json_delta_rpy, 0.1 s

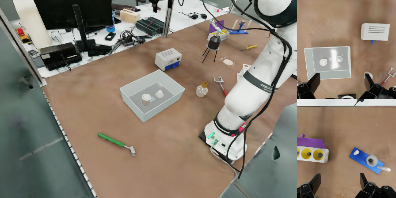R 589 -630 346, 29 2 -96, 2 -100 -1, 80. L 541 537 486, -3 -4 -100, -3 -100 5, 89. Camera -57 1133 788, 48 -45 -76, -62 -78 7

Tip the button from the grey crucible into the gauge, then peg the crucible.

{"right": {"position": {"x": 4.7, "y": -1.4, "z": -5.6}, "rotation": {"roll": -1.8, "pitch": 0.4, "yaw": 3.8}}}
